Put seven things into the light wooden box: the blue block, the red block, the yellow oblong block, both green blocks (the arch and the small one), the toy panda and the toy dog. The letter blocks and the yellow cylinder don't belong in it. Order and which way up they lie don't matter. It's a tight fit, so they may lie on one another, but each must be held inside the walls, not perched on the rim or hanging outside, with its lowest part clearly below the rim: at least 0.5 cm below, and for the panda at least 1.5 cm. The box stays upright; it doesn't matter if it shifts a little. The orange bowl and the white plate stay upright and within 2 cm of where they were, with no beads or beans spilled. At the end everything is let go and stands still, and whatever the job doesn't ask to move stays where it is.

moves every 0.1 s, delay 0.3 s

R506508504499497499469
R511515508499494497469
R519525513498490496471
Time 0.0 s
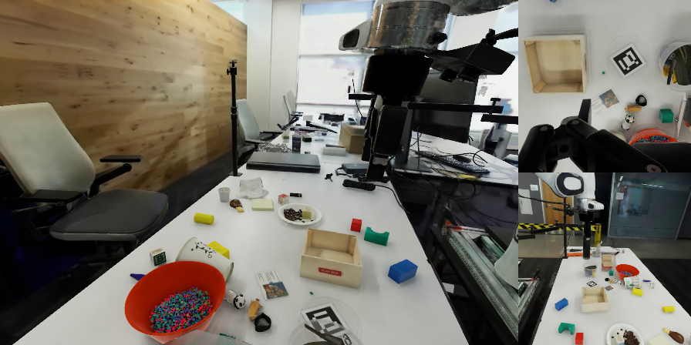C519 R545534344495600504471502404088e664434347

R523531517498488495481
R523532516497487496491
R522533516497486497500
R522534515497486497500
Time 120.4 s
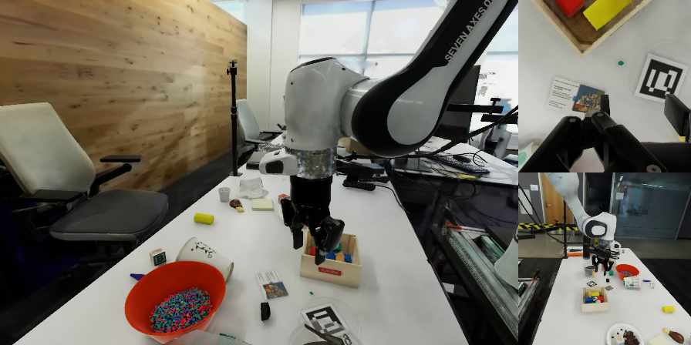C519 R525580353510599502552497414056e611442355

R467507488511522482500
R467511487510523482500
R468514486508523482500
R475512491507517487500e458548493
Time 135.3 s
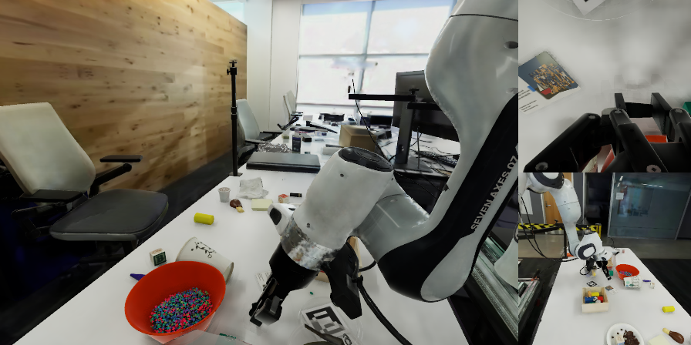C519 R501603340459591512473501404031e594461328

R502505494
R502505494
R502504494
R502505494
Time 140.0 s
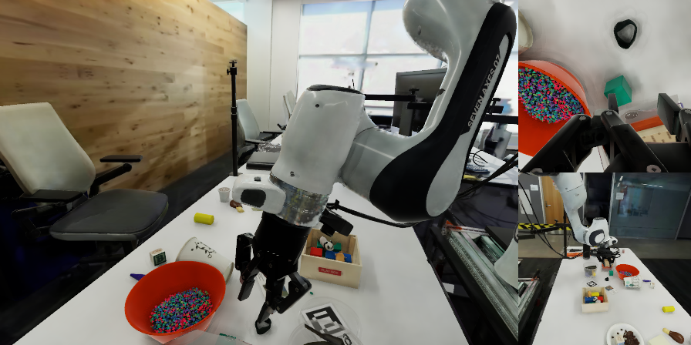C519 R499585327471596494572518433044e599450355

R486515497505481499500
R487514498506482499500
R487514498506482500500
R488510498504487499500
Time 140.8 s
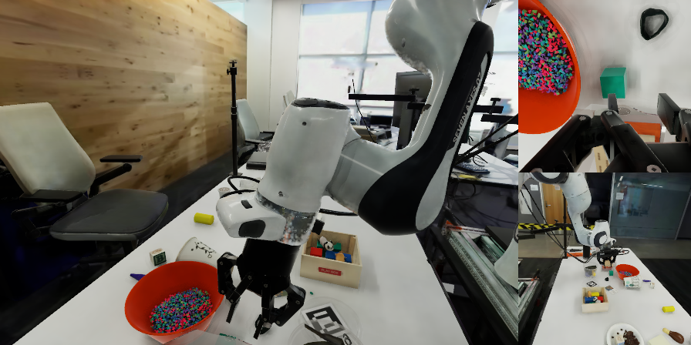C519 R496591324473596495591524466044e594454356

R489509499502490500500
R489506499501494500500
R490504499501496500500
R490503499
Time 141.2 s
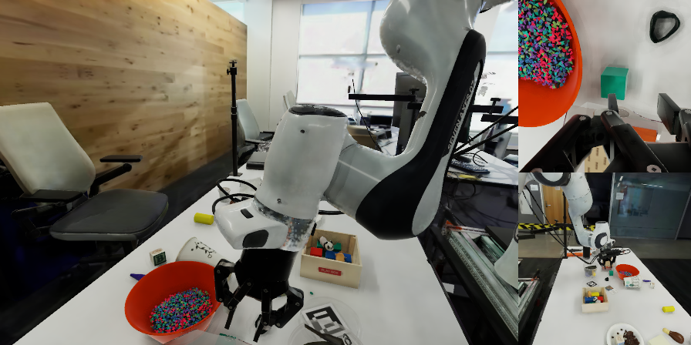C519 R495593324473596495594525478044e592456357

R491503499
R491503499
R493503500
R495503500
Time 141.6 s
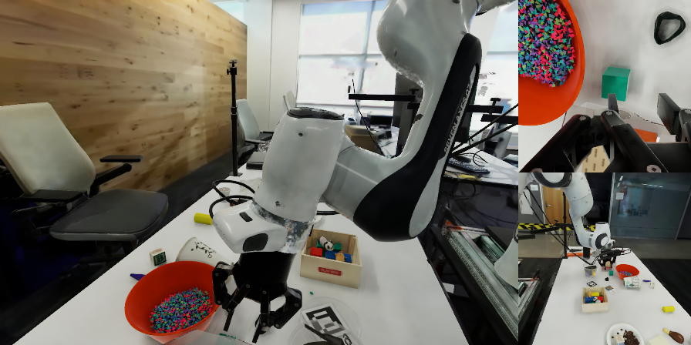C519 R494593324473596495595525480044e591456357

R498502501
hold
hold
R502499500
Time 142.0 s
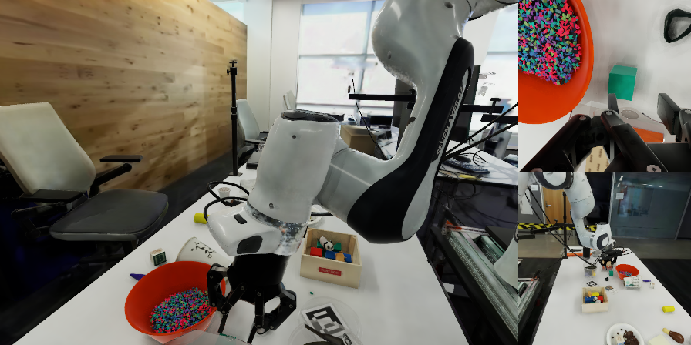C519 R492594324473596495595525482044e590458358

R502499500
R502499500
R502499500
R502499500
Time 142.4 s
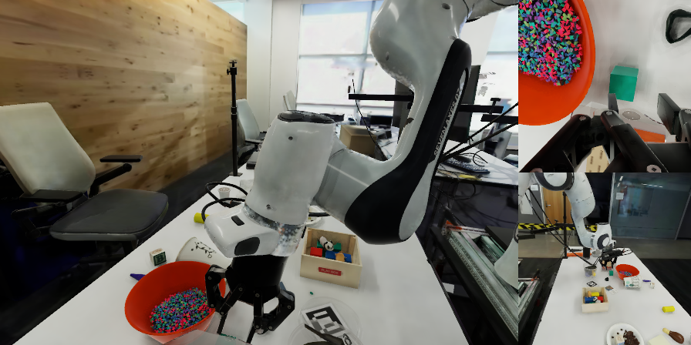C519 R492594324474596495595525482044e590458358

R502499500
R502499500
R502499500
R502499500
R502499500
R502499500
R502499500
R502499500
R502499500
R502501503499500500500
R502504505
R501507505498500501500
R499510505498500502500
R496511503498499503500
R492512501497499503500
R490513500497500503500
R488514499497500503500
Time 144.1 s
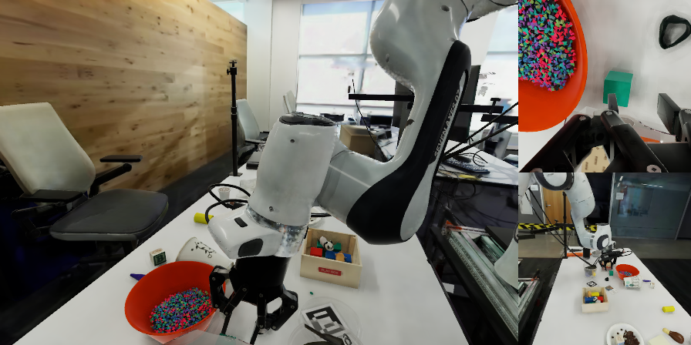C519 R494596325475597495595524482044e590458358

R486513499498500503500
R483511500498500503500
R480510500498500503500
R479508500498500504500
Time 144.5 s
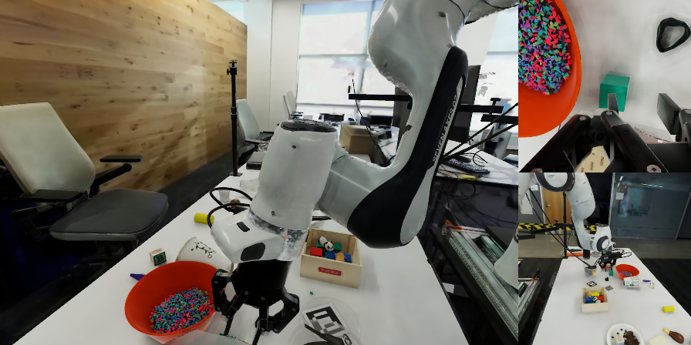C519 R495598325475597495595524482044e589459358

R480509500498500503500
R481511500498500503500
R483512499498499503500
R484512499498499503500
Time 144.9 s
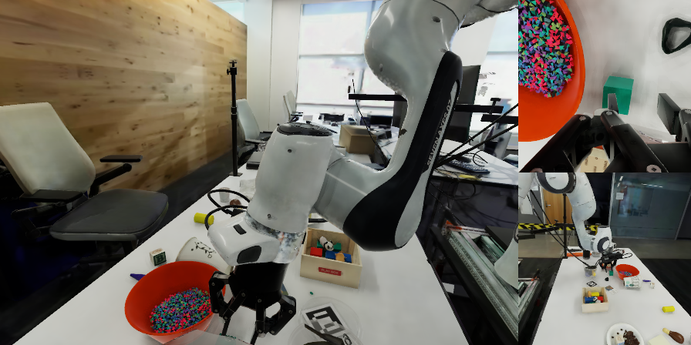C519 R493599325474597494595524482044e588460359

R485512499498499503500
R485511500499499503500
R485510500499499503500
R485510499499499503500
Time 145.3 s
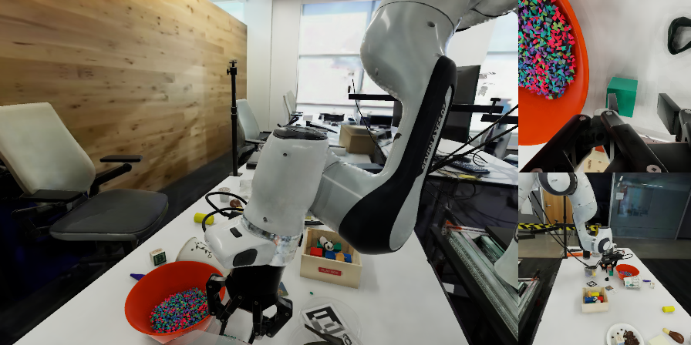C519 R492600325475597494595524481044e587462359

R486509499498499503500
R486508498498499503500
R486507498499499504500
R486506499499499504500
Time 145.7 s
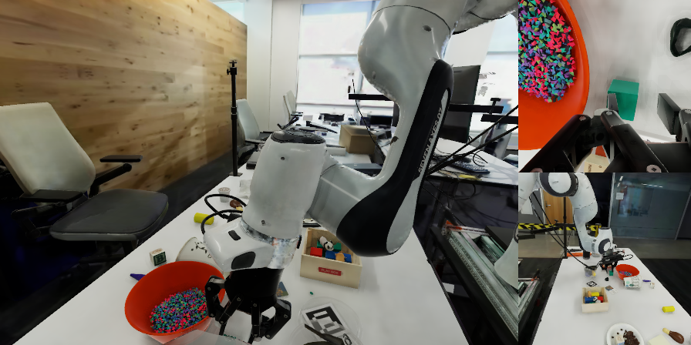C519 R492601325475597494595524481044e586462359

R487506499499499504460
R489506499499500503460
R492505499499500502460
R498507498499500500468
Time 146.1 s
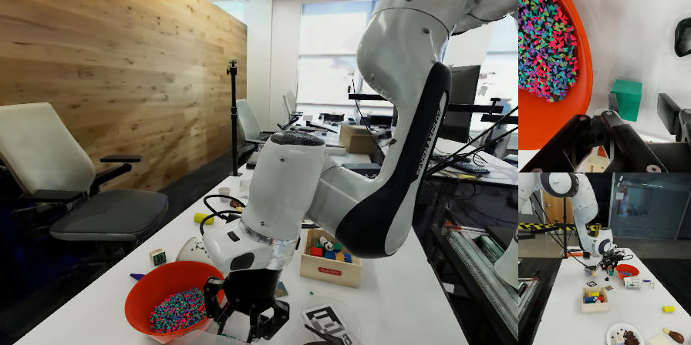C519 R490602325473596494595525482042e586463359

R503509498500500499478
R506512500500500498486
R508513500500500497493
R507511500
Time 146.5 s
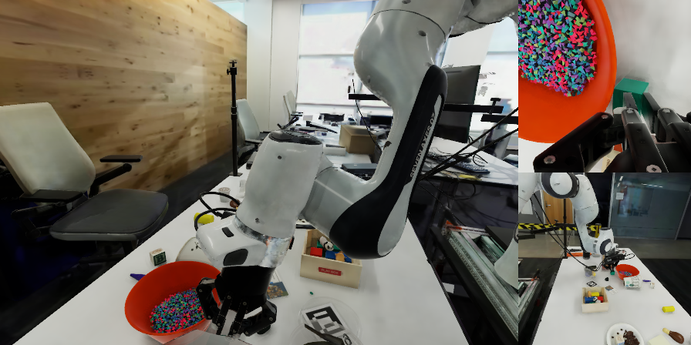C519 R486600325470595493594529481007e585464358

R507511500
R507511500
R507511500
R507511500
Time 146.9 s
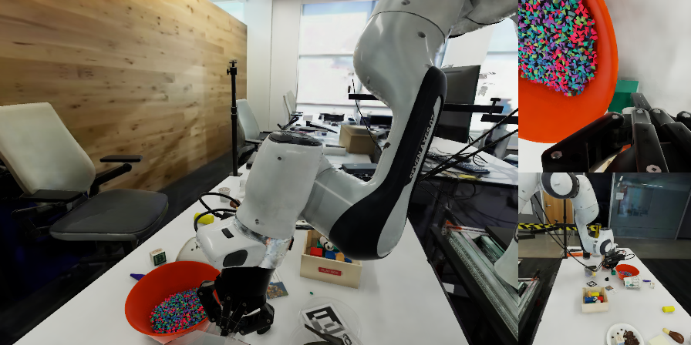C519 R486600325470595493594529482000e585464358

R507511500
R507511500
R507511500
R507511500
R507511500
R507511500
R507511500
R507511500
R507511500
R507511500
R508505502
R508499503
R509496504501497499500
R509493506503494502500
R508493506505489506533
R508493507506484511533
R507495506507482513530
R506495504506480514521
R504495501505483513512
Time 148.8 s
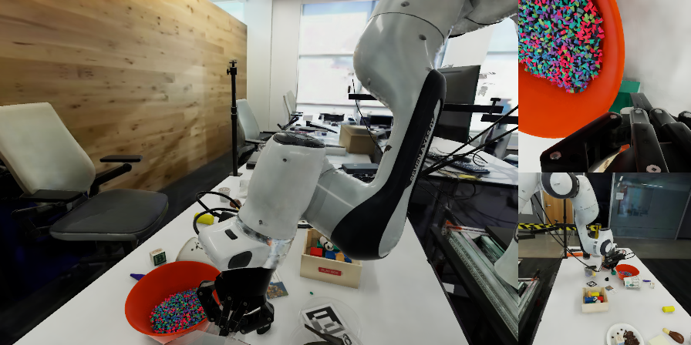C519 R485600326465593493593535493011e585464356

R502497500503485512500
R501499500502491507500
R500501500501495504500
hold
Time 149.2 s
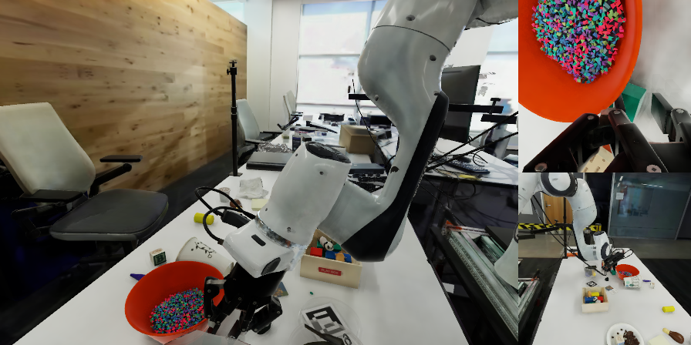C519 R485600327453588490587548513033e584465350

R500497500
R499496501
R500496501
R500496500
